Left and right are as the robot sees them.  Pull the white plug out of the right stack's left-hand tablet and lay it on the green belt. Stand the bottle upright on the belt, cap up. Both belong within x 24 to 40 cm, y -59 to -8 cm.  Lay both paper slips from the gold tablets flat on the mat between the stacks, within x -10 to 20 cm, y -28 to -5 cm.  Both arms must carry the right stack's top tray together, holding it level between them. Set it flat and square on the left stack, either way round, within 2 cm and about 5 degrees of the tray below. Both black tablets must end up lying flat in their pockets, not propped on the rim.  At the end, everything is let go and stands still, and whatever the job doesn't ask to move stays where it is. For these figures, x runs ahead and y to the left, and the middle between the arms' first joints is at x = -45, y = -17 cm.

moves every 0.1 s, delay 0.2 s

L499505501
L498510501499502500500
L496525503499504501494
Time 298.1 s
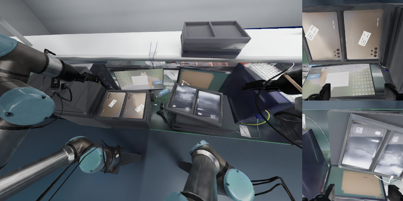C558 R608592312506588548401499515088 L409590344508589545401502513088

L494539505498506501494
L491560508497509502487
L489576510496511502487
L486589512495513502484
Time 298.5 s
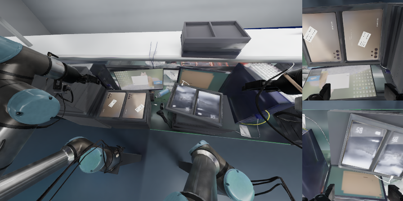C558 R608592312506588548401499515088 L408596344509589544401502517084

L485597513495515502485
L484602513495515502483
L483604513495516502485
L483604512495516503483
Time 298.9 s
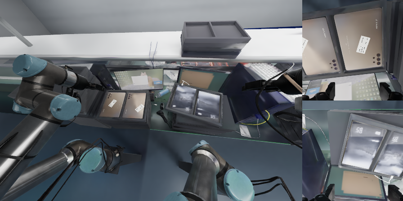C558 R608592312506588548401499515088 L405617348512591540404501527070

L483603512495516503485
L485593510495514502486
L486584509495512502488
L489565506496509501492
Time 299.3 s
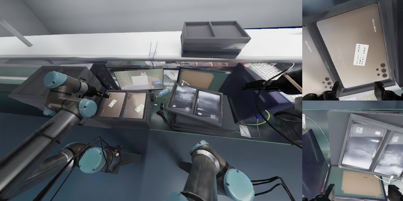C558 R608592312506588548401499515088 L401642351515593534408500540055

L492550504497507501494
L495532502498505501500
L497520501499503501500
L498511500
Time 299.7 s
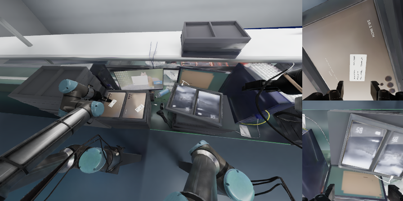C558 R608592312506588548401499515088 L399656353516594530411500547047

L499506500
L499503499
L499502499
hold
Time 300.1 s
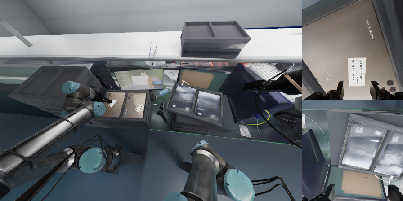C558 R608592312506588548401499515088 L399659353516594530412500548047

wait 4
L501504501
L501509502
L502521505
L502531507
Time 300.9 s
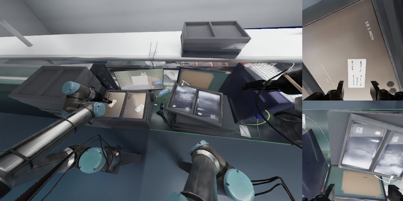C558 R608592312506588548401499515088 L398660353516594529412500548047

L502533507
L502531507
L502524505
L502517503
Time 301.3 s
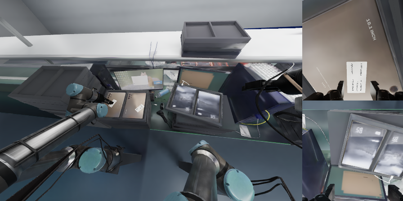C558 R608592312506588548401499515088 L399667354516594529412500548047

L501511502
L501508501
L501505500
L501503500
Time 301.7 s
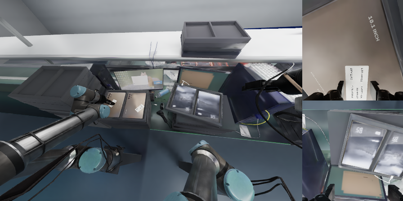C558 R608592312506588548401499515088 L399671355516594529412500548047

hold
hold
hold
hold
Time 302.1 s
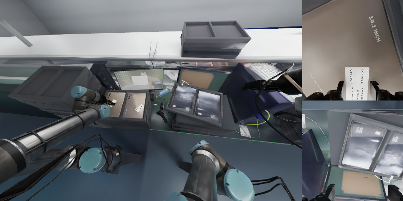C558 R608592312506588548401499515088 L399671355516594529412500548047

L500500500500500499460
L500500500500500499460
L500500500500500499460
hold
L499498499499500500464
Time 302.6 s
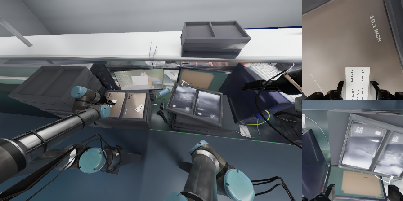C558 R608592312506588548401499515088 L399671355516594530412500548036

L499498499499500500464
L499498499499500500464
L499498500
hold
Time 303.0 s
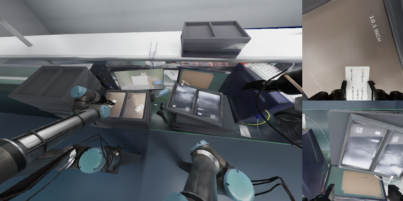C558 R608592312506588548401499515088 L399671355517594529412501548036

hold
hold
hold
hold
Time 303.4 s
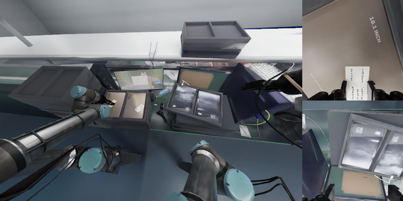C558 R608592312506588548401499515088 L399671355517594529412501548036

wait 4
L500498501
hold
L500498501
hold
L500498501
L500498501
L500498501
L500498501501500500514
L500499501501500500509
L500499501501500500509
L500500501501500500509
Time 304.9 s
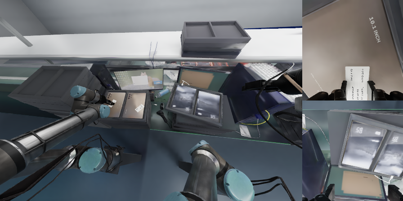C558 R608592312506588548401499515088 L399671355517594529412501548036

L500501500500500500508
hold
L500502498
L500502498
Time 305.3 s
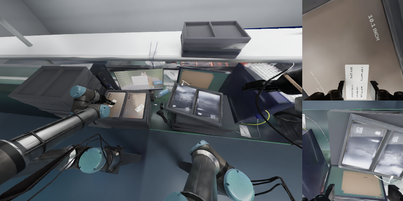C558 R608592312506588548401499515088 L399670355517594530412500548045

L500502498
L500502498
L500502499
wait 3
L500501500
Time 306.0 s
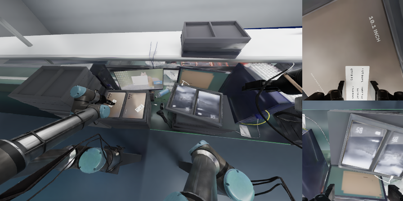C558 R608592312506588548401499515088 L399671355517594529412501548045

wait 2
L500500501501500500460
L500499501501500500460
L500499501500500500460
hold
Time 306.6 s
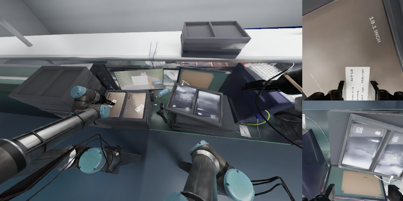C558 R608592312506588548401499515088 L399671355517594529412501548045

L500499500500500500464
L500499500500500500464
L500499500500500500464
hold
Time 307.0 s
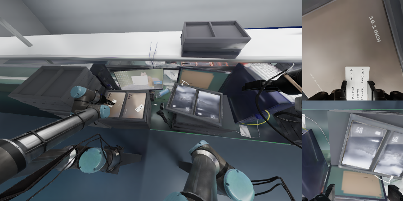C558 R608592312506588548401499515088 L399671355517594529412501548036

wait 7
L500492501
L500485501
L500478501
L500473501
L500478500
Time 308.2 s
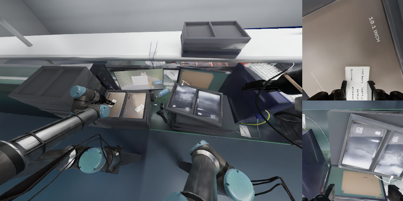C558 R608592312506588548401499515088 L399669355517594529412501548036

L500484500
L500491500
L500495500
L500498501
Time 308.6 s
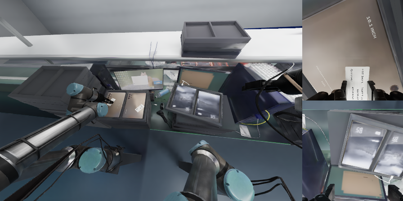C558 R608592312506588548401499515088 L399664355517594529412501548036

hold
hold
hold
hold
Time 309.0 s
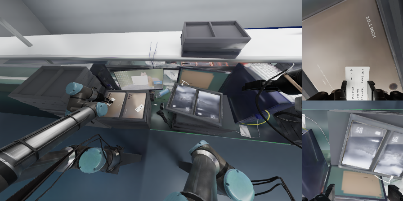C558 R608592312506588548401499515088 L399663355517594529412501548036

hold
L506499499
L511497497500499500490
L528491494501498501490
L542487490502497501490
L563484484502496501490
L580482480503495501490
L593483477503494501490
